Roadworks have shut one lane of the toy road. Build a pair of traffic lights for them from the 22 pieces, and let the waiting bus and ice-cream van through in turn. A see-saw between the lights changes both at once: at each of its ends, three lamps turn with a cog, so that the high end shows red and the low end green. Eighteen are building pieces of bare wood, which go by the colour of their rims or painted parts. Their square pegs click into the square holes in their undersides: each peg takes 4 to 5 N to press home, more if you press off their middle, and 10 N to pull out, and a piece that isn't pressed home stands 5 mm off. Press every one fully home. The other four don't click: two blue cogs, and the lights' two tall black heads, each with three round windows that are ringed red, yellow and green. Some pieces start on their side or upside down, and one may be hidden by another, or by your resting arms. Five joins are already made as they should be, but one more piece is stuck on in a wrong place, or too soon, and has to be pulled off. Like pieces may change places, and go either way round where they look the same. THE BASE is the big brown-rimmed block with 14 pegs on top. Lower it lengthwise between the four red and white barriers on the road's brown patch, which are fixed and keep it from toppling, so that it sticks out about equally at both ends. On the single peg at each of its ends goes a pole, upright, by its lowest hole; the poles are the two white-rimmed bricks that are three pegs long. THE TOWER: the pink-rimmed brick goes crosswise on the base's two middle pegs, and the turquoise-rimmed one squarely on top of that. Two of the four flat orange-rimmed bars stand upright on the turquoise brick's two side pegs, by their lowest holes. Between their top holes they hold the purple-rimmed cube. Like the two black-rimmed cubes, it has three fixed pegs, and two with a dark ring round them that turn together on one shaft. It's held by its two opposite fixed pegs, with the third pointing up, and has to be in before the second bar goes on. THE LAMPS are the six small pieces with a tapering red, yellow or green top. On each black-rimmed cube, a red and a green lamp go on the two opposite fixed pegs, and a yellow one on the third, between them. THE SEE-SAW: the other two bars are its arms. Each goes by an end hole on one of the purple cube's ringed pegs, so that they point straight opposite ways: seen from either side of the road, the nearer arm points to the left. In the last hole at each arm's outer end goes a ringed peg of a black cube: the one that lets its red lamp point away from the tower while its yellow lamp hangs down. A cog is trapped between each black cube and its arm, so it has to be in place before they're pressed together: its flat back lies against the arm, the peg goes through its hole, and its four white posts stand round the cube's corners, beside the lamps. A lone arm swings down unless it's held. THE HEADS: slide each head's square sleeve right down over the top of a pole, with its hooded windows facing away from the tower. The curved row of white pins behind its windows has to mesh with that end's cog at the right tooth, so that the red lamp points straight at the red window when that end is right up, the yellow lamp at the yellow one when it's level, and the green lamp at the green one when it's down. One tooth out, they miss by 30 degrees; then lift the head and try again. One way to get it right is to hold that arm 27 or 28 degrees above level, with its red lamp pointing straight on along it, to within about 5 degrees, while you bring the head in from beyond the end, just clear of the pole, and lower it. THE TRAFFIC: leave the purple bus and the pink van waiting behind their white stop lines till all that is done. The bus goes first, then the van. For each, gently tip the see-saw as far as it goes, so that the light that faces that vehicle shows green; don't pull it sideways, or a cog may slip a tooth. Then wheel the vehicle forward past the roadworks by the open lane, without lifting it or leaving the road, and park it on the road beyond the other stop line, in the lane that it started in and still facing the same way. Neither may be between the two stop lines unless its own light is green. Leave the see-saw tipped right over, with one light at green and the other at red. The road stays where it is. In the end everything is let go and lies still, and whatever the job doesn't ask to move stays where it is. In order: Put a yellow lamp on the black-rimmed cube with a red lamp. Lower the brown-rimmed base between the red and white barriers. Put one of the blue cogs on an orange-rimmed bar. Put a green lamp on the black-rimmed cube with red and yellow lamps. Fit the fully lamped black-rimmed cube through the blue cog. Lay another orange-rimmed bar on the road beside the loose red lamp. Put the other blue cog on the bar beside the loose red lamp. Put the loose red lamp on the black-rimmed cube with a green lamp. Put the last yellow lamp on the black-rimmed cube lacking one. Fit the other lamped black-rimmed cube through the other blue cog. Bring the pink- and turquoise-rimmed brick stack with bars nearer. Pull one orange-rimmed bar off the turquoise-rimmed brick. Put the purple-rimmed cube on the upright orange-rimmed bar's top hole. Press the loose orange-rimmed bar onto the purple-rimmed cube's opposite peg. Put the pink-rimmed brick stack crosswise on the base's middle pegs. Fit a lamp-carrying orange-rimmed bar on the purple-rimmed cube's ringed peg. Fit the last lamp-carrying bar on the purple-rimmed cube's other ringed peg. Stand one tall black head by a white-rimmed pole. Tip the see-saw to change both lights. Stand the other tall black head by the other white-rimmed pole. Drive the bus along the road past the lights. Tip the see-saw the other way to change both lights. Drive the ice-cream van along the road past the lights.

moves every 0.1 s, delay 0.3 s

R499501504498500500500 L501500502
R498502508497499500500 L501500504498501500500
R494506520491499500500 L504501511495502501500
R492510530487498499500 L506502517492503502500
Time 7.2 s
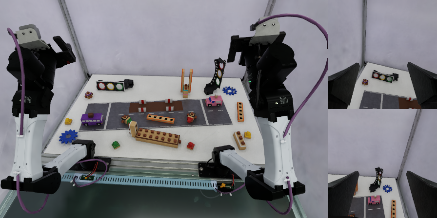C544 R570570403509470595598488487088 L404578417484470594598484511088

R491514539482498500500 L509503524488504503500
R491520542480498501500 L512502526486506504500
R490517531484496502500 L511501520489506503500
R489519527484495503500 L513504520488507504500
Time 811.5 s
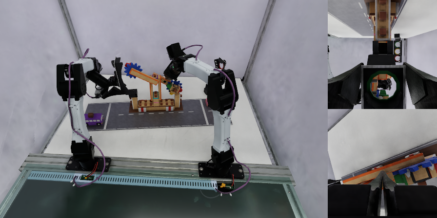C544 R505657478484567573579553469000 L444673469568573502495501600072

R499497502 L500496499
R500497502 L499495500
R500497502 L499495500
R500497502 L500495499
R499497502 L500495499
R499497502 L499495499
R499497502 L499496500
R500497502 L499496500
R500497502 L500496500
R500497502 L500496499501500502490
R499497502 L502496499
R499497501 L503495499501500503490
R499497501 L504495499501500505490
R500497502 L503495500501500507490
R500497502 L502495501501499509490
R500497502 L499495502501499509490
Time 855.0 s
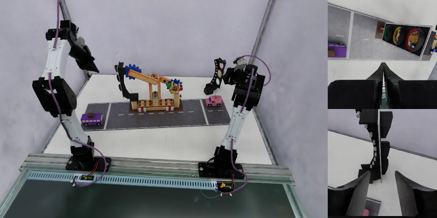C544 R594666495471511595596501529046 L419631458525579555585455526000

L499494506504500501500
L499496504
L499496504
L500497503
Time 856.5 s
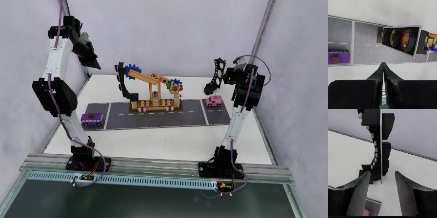C544 R594665496470511595595500530046 L423626460521576561592463515000

L516478514514509523500
L523481517514508523500
L528487520512507523500
L533493522511505521500
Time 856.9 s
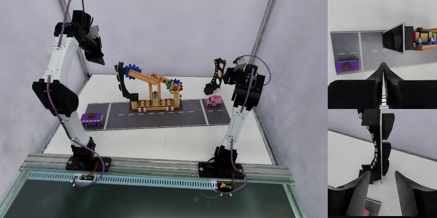C544 R594665496470511595595500530046 L430619460516572568598481498000

L534495522510504518500
L532497520509502515500
L531498519508500512500
L531501517507499510500
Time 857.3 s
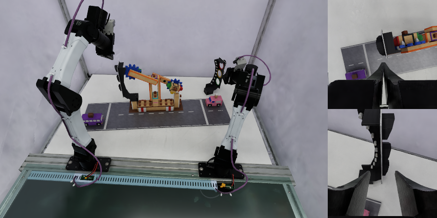C544 R594665496470511595595500530046 L442614462512565575599501483000

L532505515506498508500
L533508513505498507500
L534510512505498505500
L533511511504497503500
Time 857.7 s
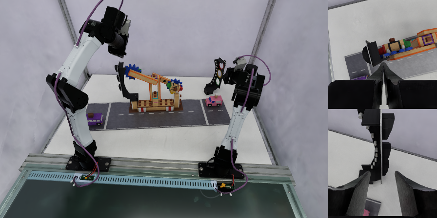C544 R594665496470511595595500530046 L452614464510562578597512478000

L532512510504496502500
L530513509503496501500
L528514508503495500500
L523514508502495499500
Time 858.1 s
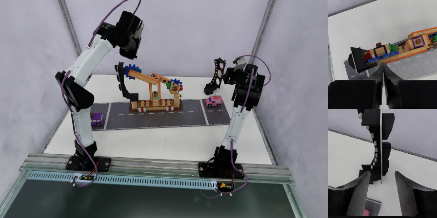C544 R594665496470511595595500530046 L465617464508560580595520475000

L518513508502495499500
L511514509502495499500
L507516509501495499500
L504521508500495500500
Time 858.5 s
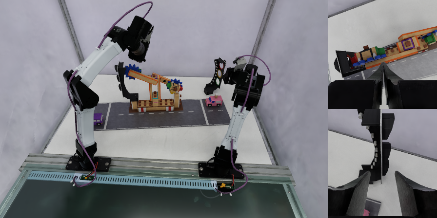C544 R594665496470511595595500530046 L473620464508559580594522474000

L502520506500496500500
L500514504501496499500
L499509503502497498500
L498504502503497497500
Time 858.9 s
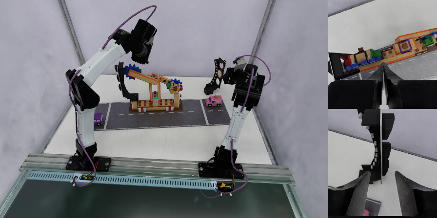C544 R594665496470511595595500530046 L476624465507559580594522475000

L498503502503497497500
L498503502503497498500
L498505502502497498500
L498505502502497499500
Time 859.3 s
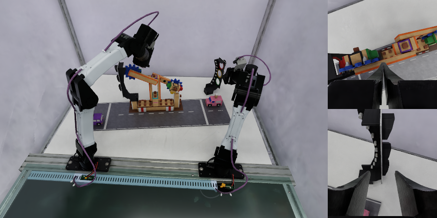C544 R594665496470511595595500530046 L476628466506560580594523475000

L497502502502497499500
L497500502502497499500
L497500501502497499500
L497500501501497499500
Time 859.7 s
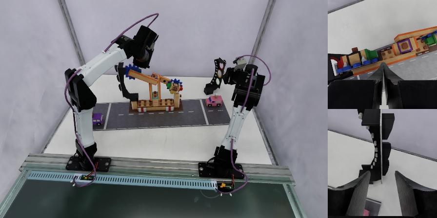C544 R594665496470511595595500530046 L476630466507559580594522475000

L496500501501497499500
L496500501501497499500
L496501500501497499500
L496501500501497499500
L496501501501497499500
L496501501501497499500
L496501501501497499500
L496501501501497499500
L496501501501497499500
L496501501501497499500
L497500501501497500500
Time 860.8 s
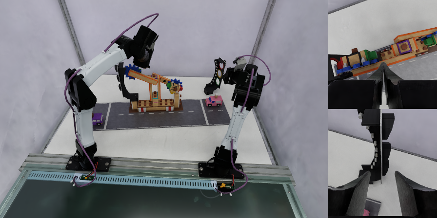C544 R594665496470511595595500530046 L477629466507559580594522476000

L498500501
hold
hold
hold
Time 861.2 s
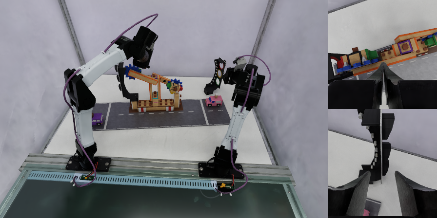C544 R594665496470511595595500530046 L476630466506558581595522477000

hold
R499502501 L500502500
R499503502 L500504500
R498506505 L500509500
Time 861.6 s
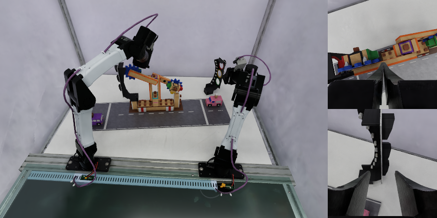C544 R594665496470511595595500530046 L476629466505558581595522478000

R497507507499500500500 L500513499
R495508510 L500515499
R493508511 L501513500
R492509511 L501512501
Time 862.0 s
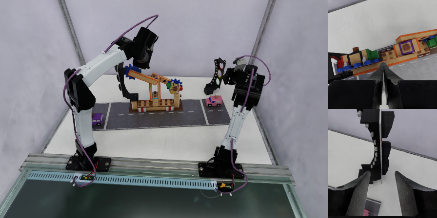C544 R594666496470511595595501530046 L475631466504558581595522479000

R493510510499500499500 L501513501502500497500
R495508510 L500513501502500497500
R496505509 L499513501
R495505509 L498511502
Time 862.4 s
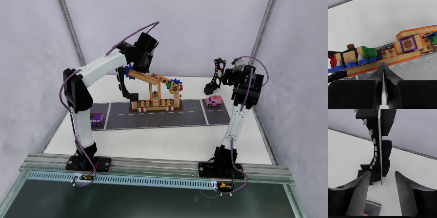C544 R593670498469512594595501531046 L475637465504559580595523479000

R495506508 L496511502
R495506508 L494512502
R495505508 L494512502
R496504508 L493513503
